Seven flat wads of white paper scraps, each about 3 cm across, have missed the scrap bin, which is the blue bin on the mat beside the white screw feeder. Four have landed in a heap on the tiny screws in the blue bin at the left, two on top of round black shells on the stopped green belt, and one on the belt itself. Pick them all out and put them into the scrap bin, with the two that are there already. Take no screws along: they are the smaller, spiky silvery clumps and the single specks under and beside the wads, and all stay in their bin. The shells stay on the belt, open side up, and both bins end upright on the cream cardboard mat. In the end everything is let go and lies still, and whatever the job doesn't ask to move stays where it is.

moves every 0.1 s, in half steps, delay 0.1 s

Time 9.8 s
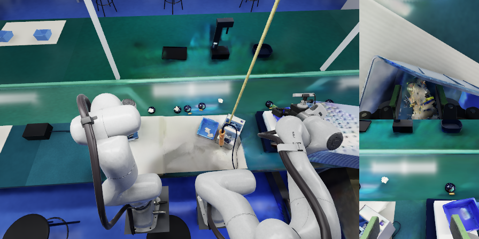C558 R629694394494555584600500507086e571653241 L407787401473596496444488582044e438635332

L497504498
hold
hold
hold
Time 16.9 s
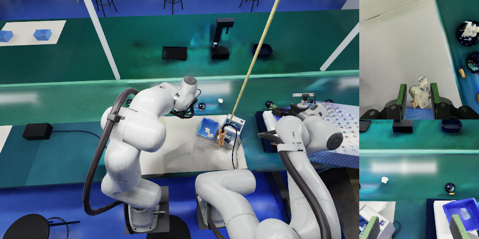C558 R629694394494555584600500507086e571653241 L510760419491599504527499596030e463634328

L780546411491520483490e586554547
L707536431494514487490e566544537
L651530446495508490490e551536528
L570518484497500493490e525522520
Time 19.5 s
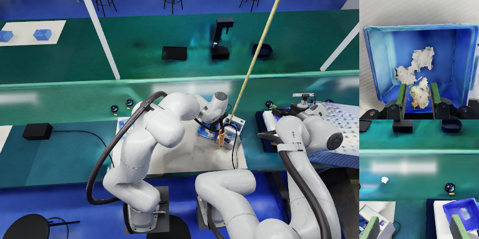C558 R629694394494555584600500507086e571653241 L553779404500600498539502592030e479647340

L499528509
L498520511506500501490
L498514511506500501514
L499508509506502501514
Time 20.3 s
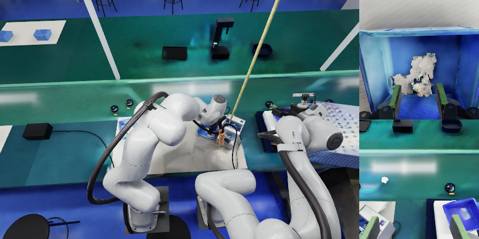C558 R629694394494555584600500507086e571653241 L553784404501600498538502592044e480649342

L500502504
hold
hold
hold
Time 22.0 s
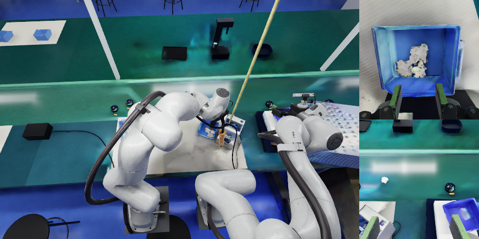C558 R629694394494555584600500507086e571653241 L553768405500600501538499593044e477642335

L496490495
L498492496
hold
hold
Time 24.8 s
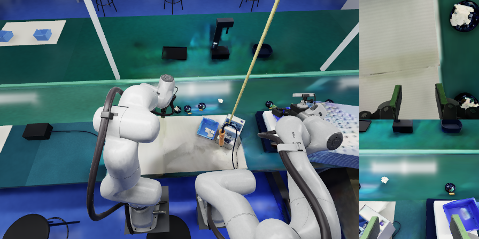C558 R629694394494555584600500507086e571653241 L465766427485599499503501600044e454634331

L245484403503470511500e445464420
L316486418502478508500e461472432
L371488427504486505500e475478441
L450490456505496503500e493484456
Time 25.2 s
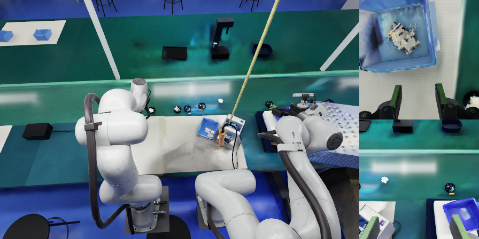C558 R629694394494555584600500507086e571653241 L428765417481598495487502599044e446631325

L490492473
L507494485505504503500
L508496491505504503500
L505496491505504503500
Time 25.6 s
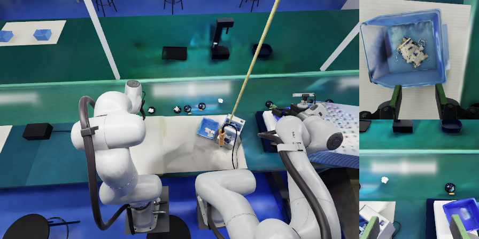C558 R629694394494555584600500507086e571653241 L424765413481598495485502599044e444629322

L502496492
L502494492
L501494494
L500496496
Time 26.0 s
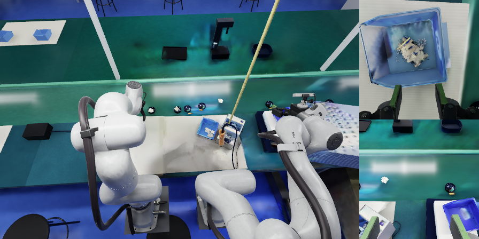C558 R629694394494555584600500507086e571653241 L424764412480598497487501599044e445629320

hold
hold
hold
L501502503
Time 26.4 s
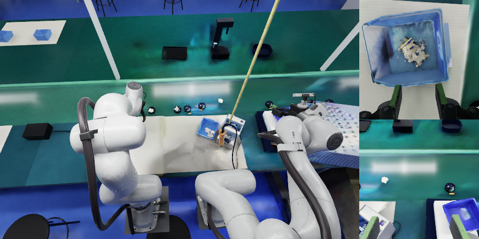C558 R629694394494555584600500507086e571653241 L424764412479598498486500599044e445629319

L500502504
L500502504
L500502504
L500502504
L500502504
L500502504
L500502504
L500502504
L500502504
L500502504
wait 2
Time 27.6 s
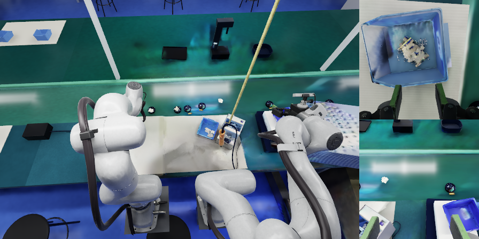C558 R629694394494555584600500507086e571653241 L424764412479598498486500599044e445629319

hold
hold
hold
hold
L496500495502494497484
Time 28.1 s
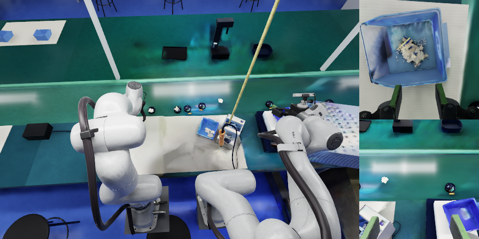C558 R629694394494555584600500507086e571653241 L424764412479598498486500599044e445629320

L493500491505488491484
L487502487509478485488
L484502484513470478500
L481504477518466474500
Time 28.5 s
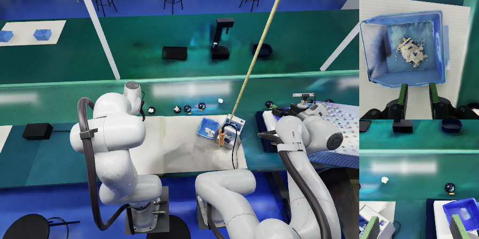C558 R629694394494555584600500507086e571653241 L423764413483598499480498598028e444629320

L480502472519466472500
L479500469519468472500
L480498467521468473500
L482498468521468473500
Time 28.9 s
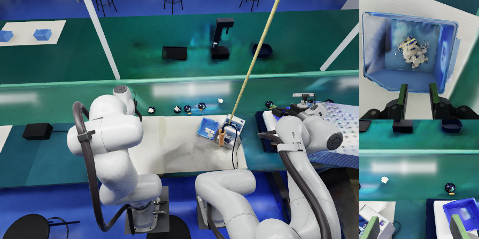C558 R629694394494555584600500507086e571653241 L420766412495600505460494592028e443629319

L482500468521468473500
L483502471522468476500
L481504473522468476500
L480508474521468477500
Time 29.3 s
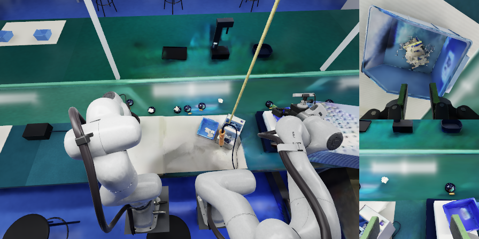C558 R629694394494555584600500507086e571653241 L417767410508599514443493582028e442628317

L480510474521468477500
L480520479521468477500
L480530483521468477500
L485552493517472483500
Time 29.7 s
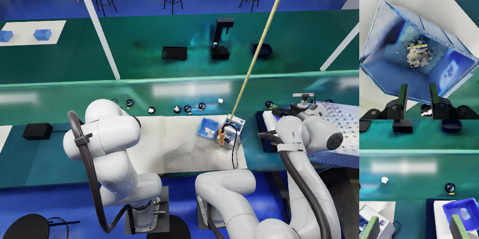C558 R629694394494555584600500507086e571653241 L415769408517595526427494569028e441628317

L490564501513480489500
L493558508508488495500
L495552516505494499500
L493546519
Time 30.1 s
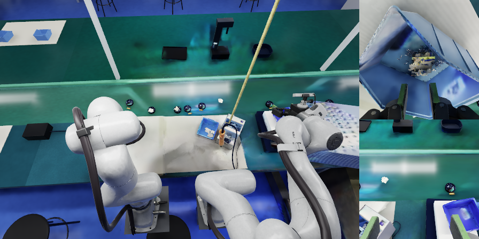C558 R629694394494555584600500507086e571653241 L416777407522592534420497560028e440631323

L492534516
L493530512
L492526509
L490518505
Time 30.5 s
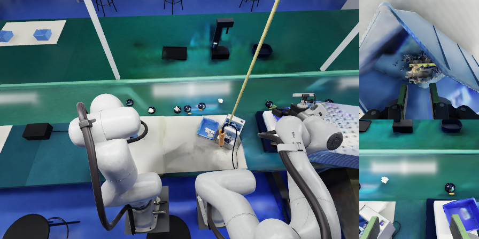C558 R629694394494555584600500507086e571653241 L416782410522591534419498559028e439633329

L489512503502500504515
L488506500502500504515
L489502498504500505512
L490502497
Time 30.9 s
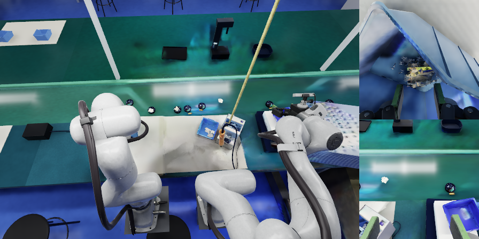C558 R629694394494555584600500507086e571653241 L416784411522591534419498559042e438634332

L490502497
L493502496
L496502495
L498500496
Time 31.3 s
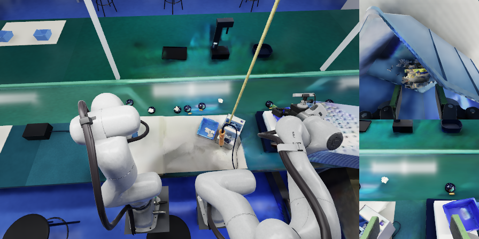C558 R629694394494555584600500507086e571653241 L415784411520591536419495559043e438635332

hold
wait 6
L503504499
L503510502
L504514505
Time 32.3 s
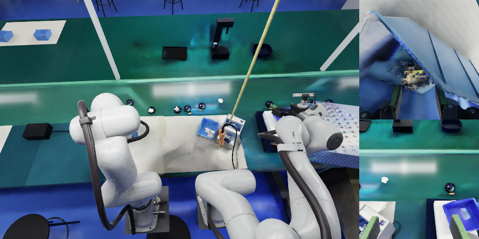C558 R629694394494555584600500507086e571653241 L415784410520591536419495559043e438635332

L505520508
L502516508
L500514512
L498512515
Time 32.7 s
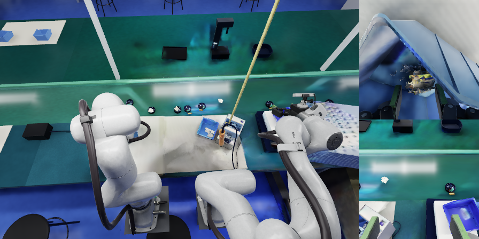C558 R629694394494555584600500507086e571653241 L416786410520591535419495559043e438635333

L495508516
L495506516
L495504513
L495504513
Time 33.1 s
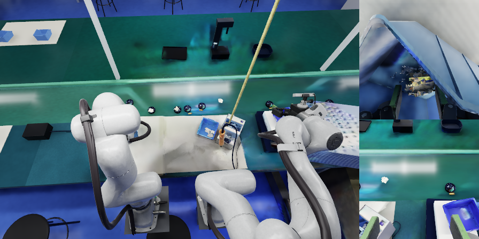C558 R629694394494555584600500507086e571653241 L417787410520591535419495559043e438636334

L495502513
L496502511
L498502508
L498502503
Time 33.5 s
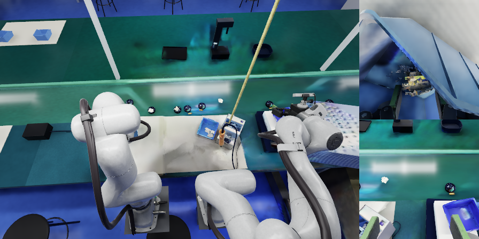C558 R629694394494555584600500507086e571653241 L416787411520591536419495559043e437636335

hold
hold
hold
L501498498500500500460
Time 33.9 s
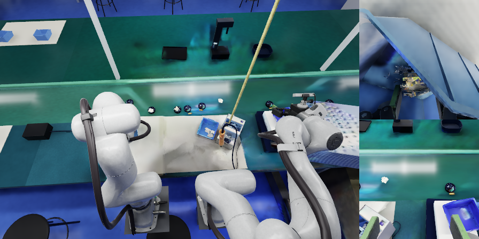C558 R629694394494555584600500507086e571653241 L416787412520591536419495559043e437637335

L501498498500500500460
L501498498500500500460
L501498498500500500469
L501498498500500500472
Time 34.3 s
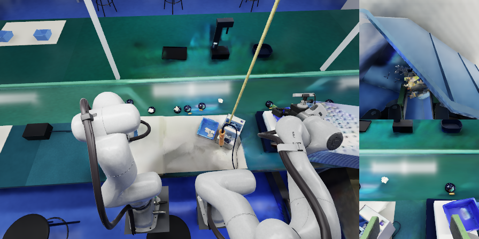C558 R629694394494555584600500507086e571653241 L416787412520591536419495559028e437637335

L501498498500500500472
L501498498500500500472
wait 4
L495470481
L492440463
L489418456493512508490
L493406454487522513490
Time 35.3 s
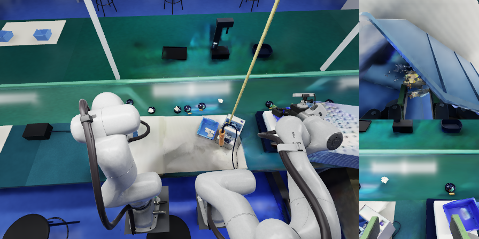C558 R629694394494555584600500507086e571653241 L414785410519592535420494560028e438635332

L503408460485528517490
L516420465483530517490
L522434467480530518490
L521444468479530520490
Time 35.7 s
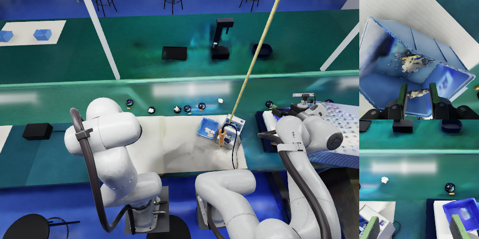C558 R629694394494555584600500507086e571653241 L412772408513595527432489572028e440629320

L517450471479530520490
L515452472478530522490
L511454474478532522490
L507454476477532523490
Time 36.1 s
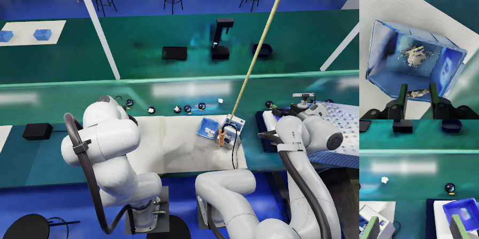C558 R629694394494555584600500507086e571653241 L414764406506598517447489584028e442627311

L505454480477532523490
L505454484477530526490
L503454488477530526490
L501454487476530528490
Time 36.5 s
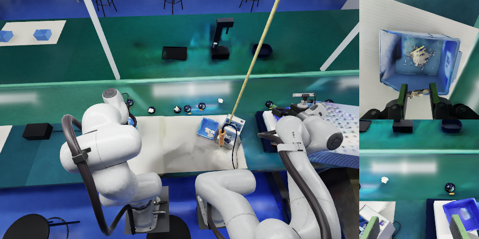C558 R629694394494555584600500507086e571653241 L415758404496600508466491594028e444626306

L500456488478530529490
L497458489478530529490
L495470490482518522490
L492480490489508514490
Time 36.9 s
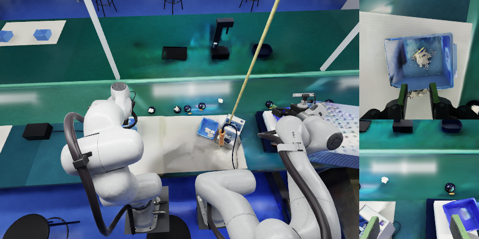C558 R629694394494555584600500507086e571653241 L416752403485599501484497599028e445625304

L489490491492500509490
L487494490493498508490
L488494488493496508490
L489494491493496508490
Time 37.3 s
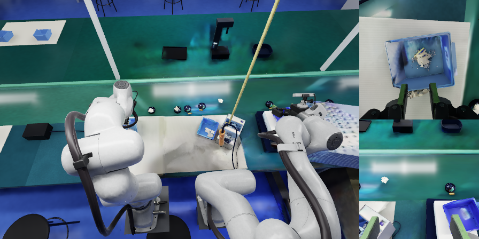C558 R629694394494555584600500507086e571653241 L416751403482598500487498599028e446625303

L491494495496496507490
L497496498
hold
hold
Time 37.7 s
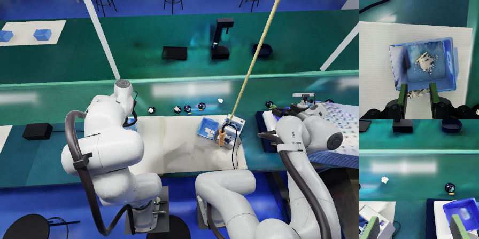C558 R629694394494555584600500507086e571653241 L415750402479598497486500599028e446625303

hold
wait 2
L520504514501504498490e501502510
L581510548502514497490e505504534
L679522591501528494490e515512568
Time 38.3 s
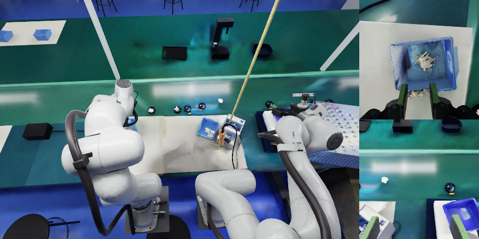C558 R629694394494555584600500507086e571653241 L416750403479598497487500599028e446625304

L794542620503542488490e534522607
L747544597501532487490e528520596
L811560580499536483490e546532614
L705550551498524485490e532526587
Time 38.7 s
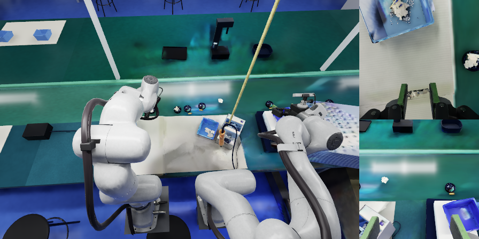C558 R629694394494555584600500507086e571653241 L452752415481598503506498600028e451627312

L785560531496532479490e557538595
L705546520499522483490e544530571
L783556488496530479490e569540576
L703544489496520484490e551532559
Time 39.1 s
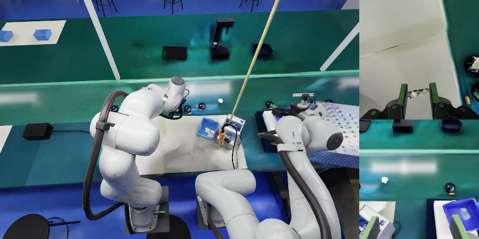C558 R629694394494555584600500507086e571653241 L490758418487599504522499598028e458630322

L756552455493524480490e569542560
L756552434490524478490e574544556
L693542450492516481490e556536543
L645536461493512484490e544532536
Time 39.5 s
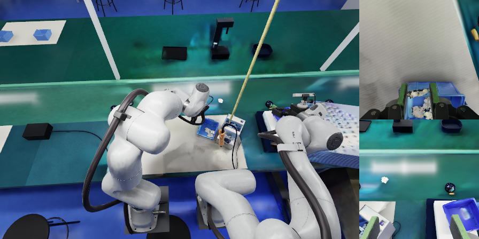C558 R629694394494555584600500507086e571653241 L526764408494600502536500593028e466635328

L572524492496504488490e524522526
L533514508496500491490
L512510514498498492490
L509508512498498492490
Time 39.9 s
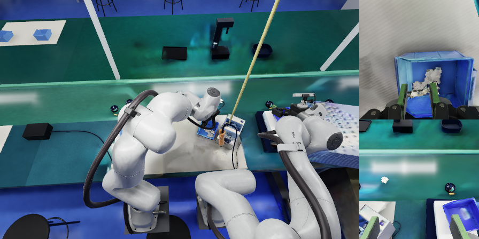C558 R629694394494555584600500507086e571653241 L539767404497600501539501592028e471637331

L508506510498498492490
L509508508498498492490
L507508509
L503506507
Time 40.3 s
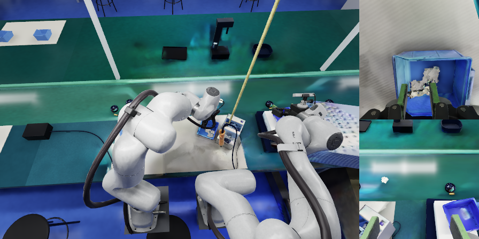C558 R629694394494555584600500507086e571653241 L540767405499600500538500593028e471638331

L501504505
hold
hold
hold
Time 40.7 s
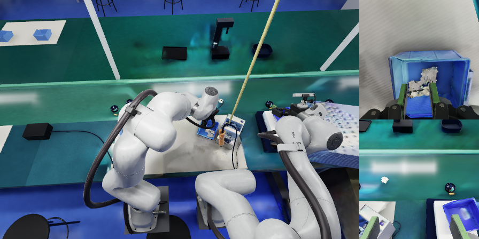C558 R629694394494555584600500507086e571653241 L540768406501600500538500592028e471638332

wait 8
L499508497
L498520499
L498546499
L498570499
L497578501
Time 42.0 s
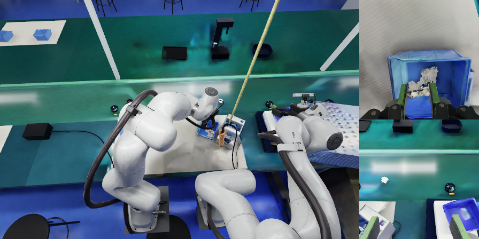C558 R629694394494555584600500507086e571653241 L540770405501600499539500592028e472639334

L495576501
L493560503
L492546505504500505490
L494532506504500505490
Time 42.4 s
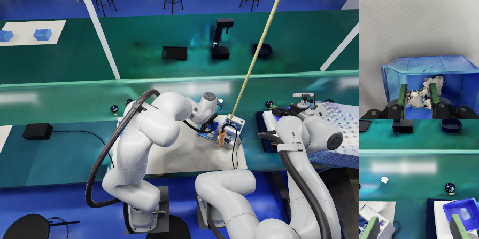C558 R629694394494555584600500507086e571653241 L541780405502600498539501592028e474643338

L494526506506500506490
L495518509504498505516
L495512509505498503516
L497508510505498503516
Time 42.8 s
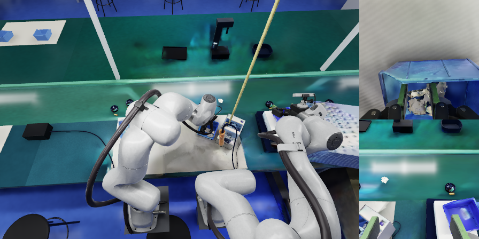C558 R629694394494555584600500507086e571653241 L540783404502600498540502592031e475644340

L497506510505498503509
L495506509504498505500
L495506509504498505500
L497504505
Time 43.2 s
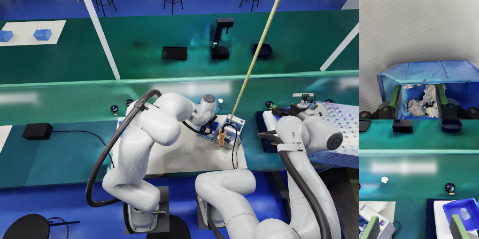C558 R629694394494555584600500507086e571653241 L540784405501600498539501592044e475645340

L500504504
hold
hold
hold
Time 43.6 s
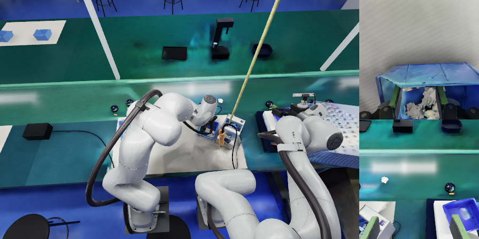C558 R629694394494555584600500507086e571653241 L540784405500600500539500592044e476645340

hold
L496468495
L492438490
L491400488
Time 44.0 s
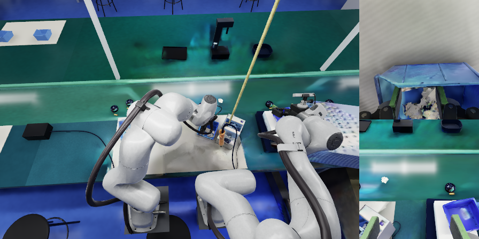C558 R629694394494555584600500507086e571653241 L540784406500600500539500592044e476644339

L489370484
L489392479
L488426477
L487466476494502499500
